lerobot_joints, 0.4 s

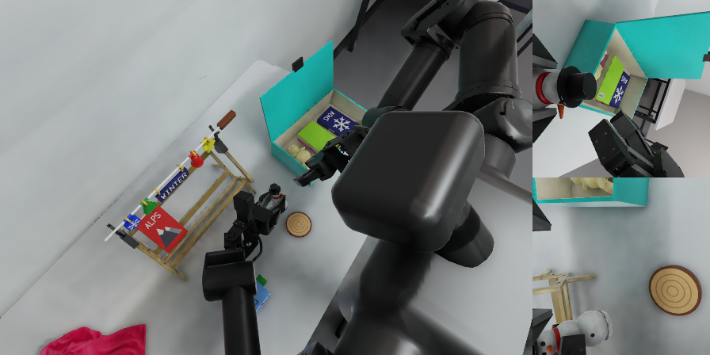R joints 75 -110 -21 -147 75 17 49, 276 -185 203, 50 22 -84, -7 98 21, 72. L joints -7 29 -44 -107 25 27 -38, 301 -82 170, 3 -94 -33, -94 -14 30, 38. Camera 135 202 989, 26 -35 -90, -81 -58 0
{"right_j1.pos": 74.6, "right_j2.pos": -110.4, "right_j3.pos": -20.7, "right_j4.pos": -146.8, "right_j5.pos": 75.3, "right_j6.pos": 17.4, "right_j7.pos": 49.2, "right_grip.pos": 68, "left_j1.pos": -6.9, "left_j2.pos": 28.9, "left_j3.pos": -44.1, "left_j4.pos": -107.3, "left_j5.pos": 25.1, "left_j6.pos": 26.7, "left_j7.pos": -37.8, "left_grip.pos": 35}

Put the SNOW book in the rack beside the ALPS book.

{"right_j1.pos": 55.0, "right_j2.pos": -105.6, "right_j3.pos": -16.5, "right_j4.pos": -130.9, "right_j5.pos": 52.9, "right_j6.pos": -11.3, "right_j7.pos": 44.1, "right_grip.pos": 77, "left_j1.pos": -3.1, "left_j2.pos": 26.8, "left_j3.pos": -53.4, "left_j4.pos": -88.5, "left_j5.pos": 7.9, "left_j6.pos": -10.4, "left_j7.pos": -41.9, "left_grip.pos": 26}
